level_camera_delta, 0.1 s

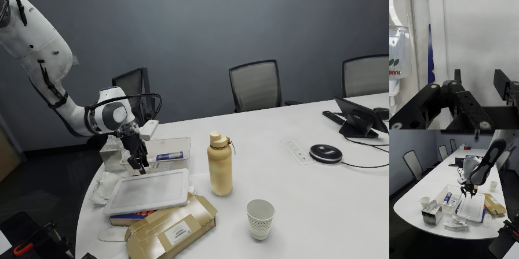R -266 515 682, 16 99 -5, -6 -4 -100, 46. Camera 658, -5 46 88, 99 11 0

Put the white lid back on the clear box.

R500500404505495507499
